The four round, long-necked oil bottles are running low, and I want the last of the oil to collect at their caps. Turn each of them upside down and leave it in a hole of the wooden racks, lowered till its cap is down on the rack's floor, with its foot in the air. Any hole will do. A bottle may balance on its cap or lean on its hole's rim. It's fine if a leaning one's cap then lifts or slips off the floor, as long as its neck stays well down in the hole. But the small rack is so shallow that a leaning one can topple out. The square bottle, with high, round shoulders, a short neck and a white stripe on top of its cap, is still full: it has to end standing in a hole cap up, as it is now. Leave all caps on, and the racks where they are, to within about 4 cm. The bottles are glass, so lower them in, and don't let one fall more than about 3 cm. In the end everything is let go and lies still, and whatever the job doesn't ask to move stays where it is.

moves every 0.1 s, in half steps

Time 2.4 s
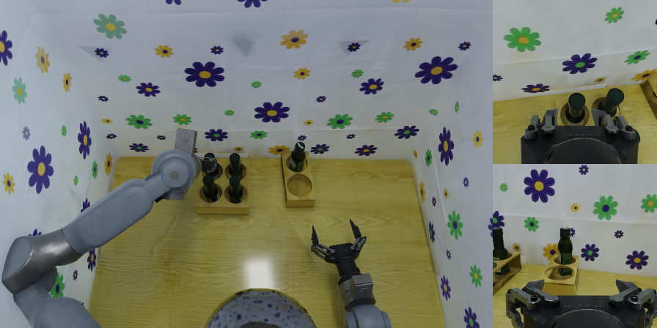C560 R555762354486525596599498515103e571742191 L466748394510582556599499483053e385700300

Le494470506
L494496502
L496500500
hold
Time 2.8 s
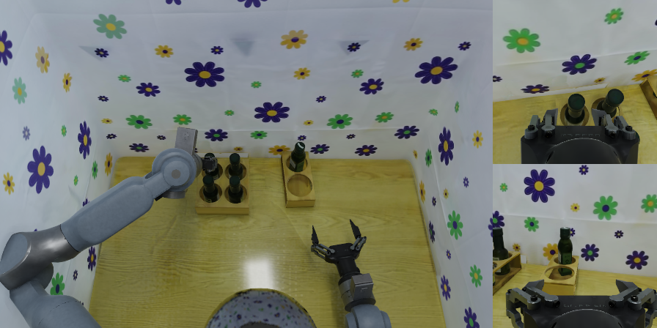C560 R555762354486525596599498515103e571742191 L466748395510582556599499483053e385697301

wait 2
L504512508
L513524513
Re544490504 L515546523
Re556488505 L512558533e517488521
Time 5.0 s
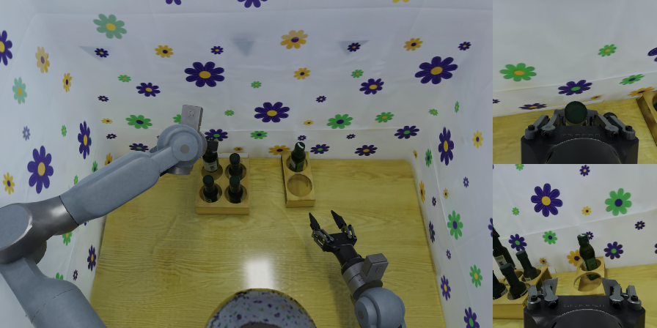C560 R546752356468532589593531522066e584744201 L469739404511582556599499483032e388677308

R482464509491494522500e542502534 L498422504502498494490
R484468509493494518500 L498430502502498492490
R480466509489492523500 L508434494501498480490
R478462509485492529500e528510547 L513438481499498470490e468474464
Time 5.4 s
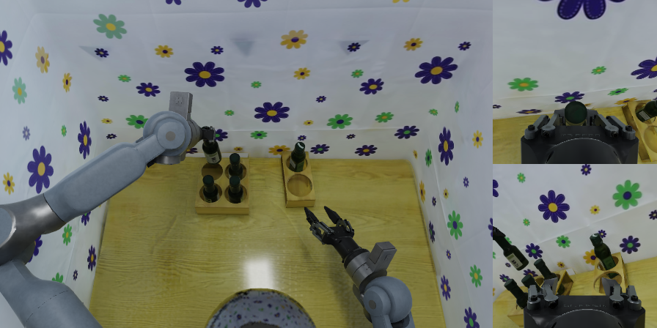C560 R541745357457532585583550523066e587747208 L470726403519581555598488484032e385672304

R481458511487492531500e546502548 L526462465498496464490e462486456
R480466509485490529500 L534484452498496462490
R485472511483490529500 L539506440496498462490
R485470511485490529500e562482545 L539504444498498462490
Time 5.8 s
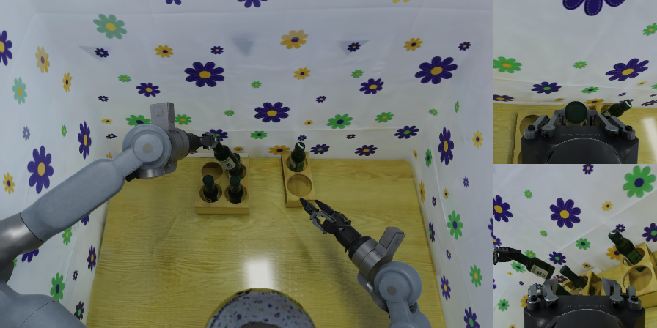C560 R536737359444528578567571523066e595747216 L476723394539574555591462487032e377673295

R486476509485490529500e558480539 L537504446498498462490
R486480509483490529500 L536506448496498462490
R488484509483490529500 L534504452496496462490
R488482509483490529500e550474532 L532502456496496462490
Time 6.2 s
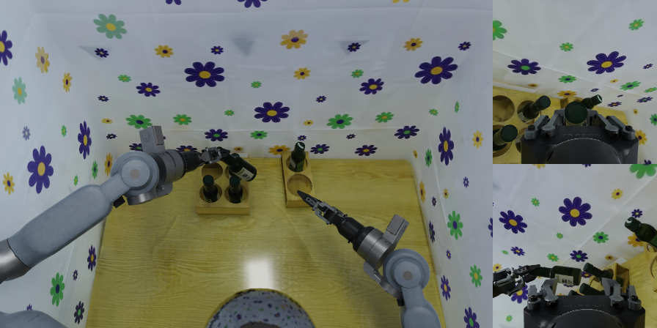C560 R532731360432520570545587519066e601745223 L483724384556562555578438491032e371679285

R490488506483490529500e561462527 L528502459496498462490
R490492504483490527500 L526502463496498460490
R492494504481490529500 L522500467496496460490e484530457
R492492504481490529500e545466526 L521502469496496462490e488528461
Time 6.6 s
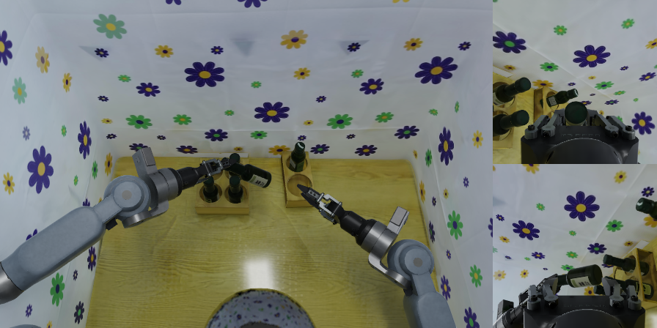C560 R529726360423510563522597511066e608742227 L488724377570546555558419493032e367684276

R496502504489494515500e559452517 L513502481497498478490
R496508504489494513500 L511502483497498478490
R492502500487492521500 L513494485499496470490
R496504502489494517500e539464518 L509504486497498476490
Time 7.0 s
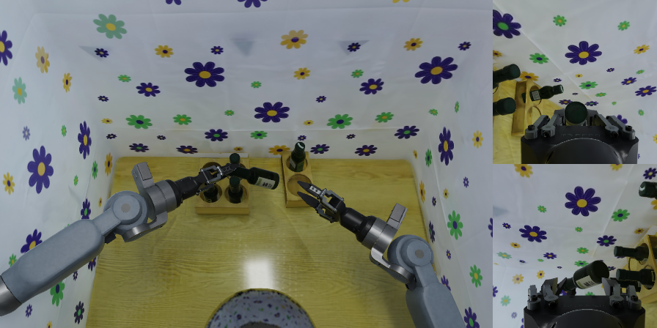C560 R528724361420502560507600505066e614737231 L490724374576533555543410495032e366686271

R498504502491494512500e551450520 L509502488497498478490
R498506500490494508500 L507498490497496472490
R498506502492496506500 L504504490497496474490
R496504500e535458516 L504502492497496472490
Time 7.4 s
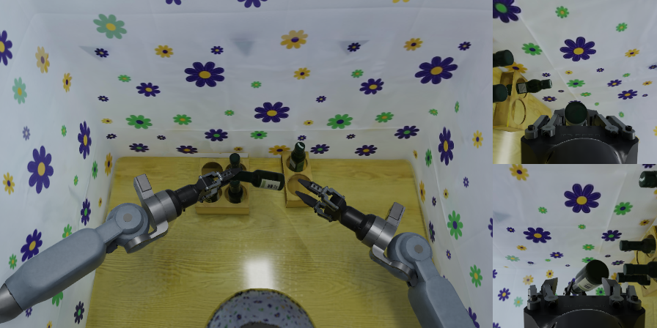C560 R527723361418498557499600501066e620731233 L492724371581520556526403497032e366689269

R496502500e545446518 L504498494496496464490
R496506498 L502504496496496462490e506538496
R494504498 L502506498494496462490e508544500
R496504498e520472509 L500502500497498478490
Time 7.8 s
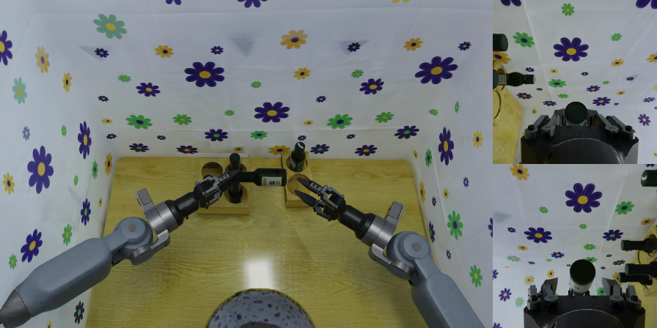C560 R527723362418498557499600501066e624726235 L492724370582502557502400500032e367695269

R498506498e520472509 L500500502500498494490
R498508496 L500492504
R498506498 L502494500
R500506498 L504494500
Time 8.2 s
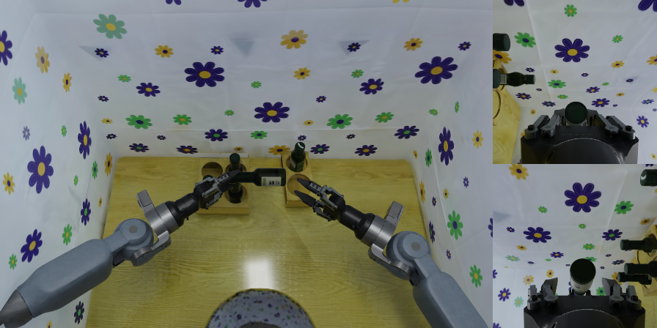C560 R527723362418499557499600501066e626723236 L492725371582501558501400500032e367695269

R500504498 L502494500
L502494500
hold
hold
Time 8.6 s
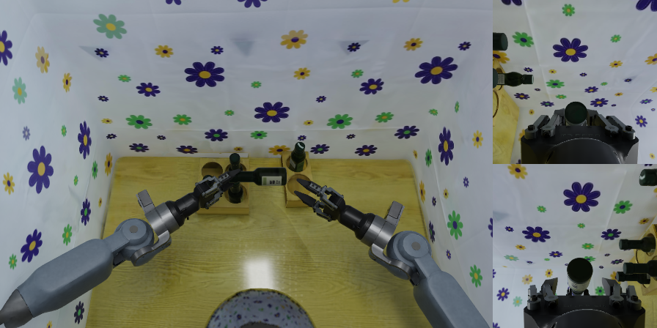C560 R527723361418500557500600500066e627723237 L492724371582500558500400500032e367695269

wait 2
R486502509
R475502517
R457498530e490522545
R446500539e483528557
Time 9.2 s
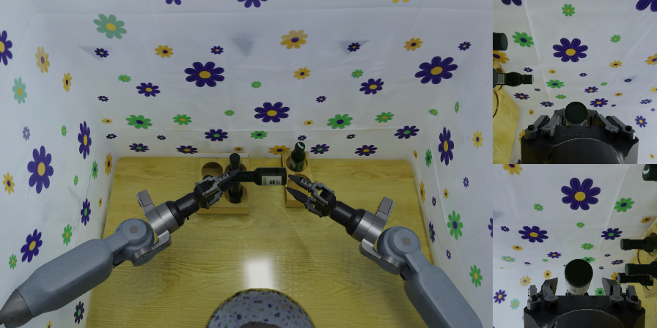C560 R520724365418500557500600500066e625726242 L492724371581500558500400500032e367695269

R459500528
R469498522
R469500528
R479498517500502500460e493508526
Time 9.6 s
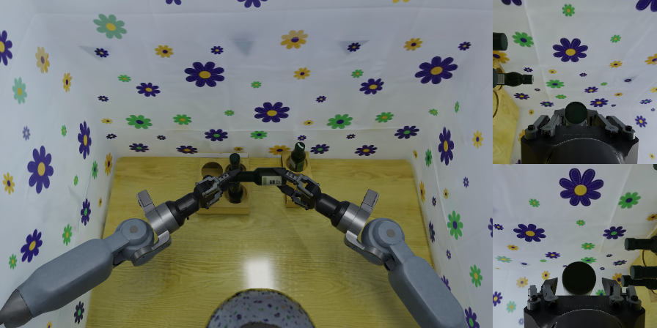C560 R513724370418500557500600500061e621731249 L492724371581500558500400500032e367695269

R494498508500502500460e507490514 Le502512494
R500500502500500500460 Le502514494
R498500500500498500460
R500500500500500500460
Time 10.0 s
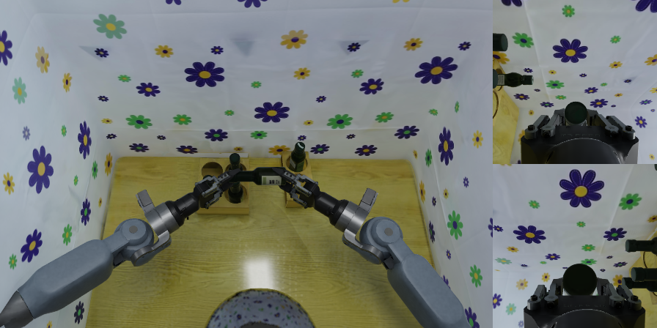C560 R513724371418500557500600500046e622730250 L492724371581500558500400500032e367696268

R500500500500500500460
L502502498500502500535
Re510486507 L502500498500502500535
Re512484507 L488502493500500500531
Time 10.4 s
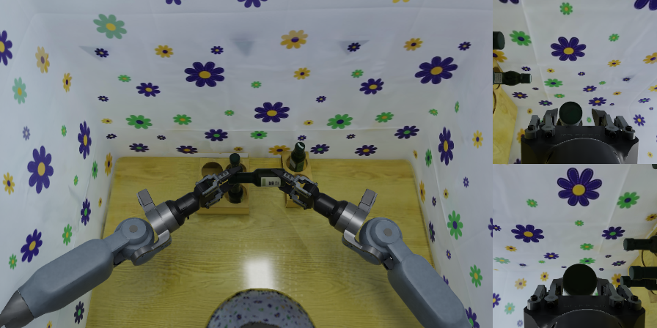C560 R512725370418501557500600499046e623729251 L493723370582499557499400499058e367696267

R502494504 L473506485498498500513
R506496506502500498490 L456506470498492500500
R510498507502500494490 L448506457498488500500
R512500507502500492490 L454510456498490502500
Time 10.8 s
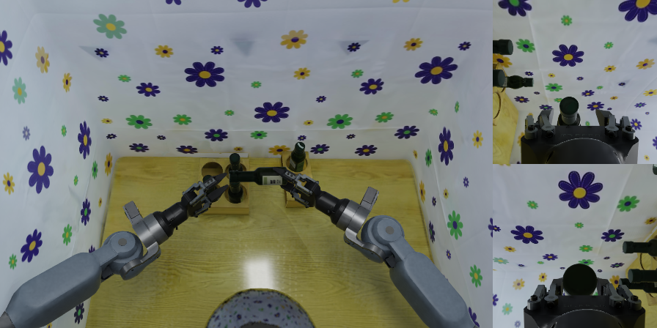C560 R513725371418502557502600500046e624728251 L485723365579499562499400500065e364691260

R523502511503498484490 L458506454498490502500
R531506517503498478490e531450521 L451504448498486500500
R537502522503498476490e531448522 L453508446498486500500
R539508522503498470490 L462508452498492500500
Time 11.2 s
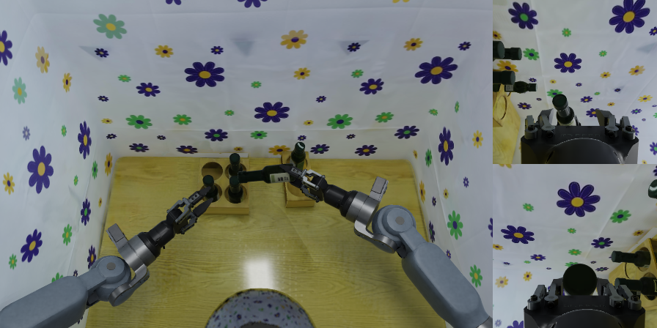C560 R519726374418515555519598501046e628720255 L474723355572499569499400499065e362681248

R547510528504498464490 L464506458
R550510530506498462490 L477506475
R548510532504496462490 L490508491
R544512530504496460490e516452537 L498506496
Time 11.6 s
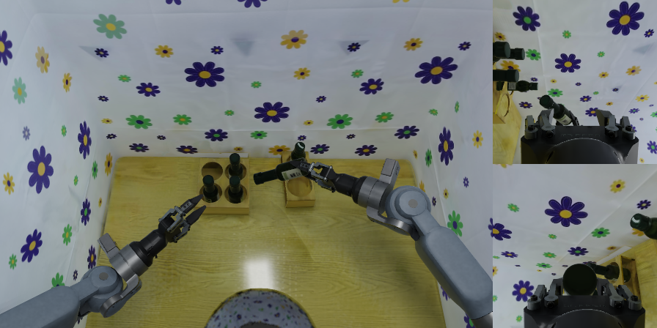C560 R528730379424536554545589505046e631714261 L471723351572499569499400500065e362676244

R544510532506498460490e514452537 L496506498
R539514528504498462490 L496506498
R535516528504498462490 L496506498
R533518528504498462490 L498504500
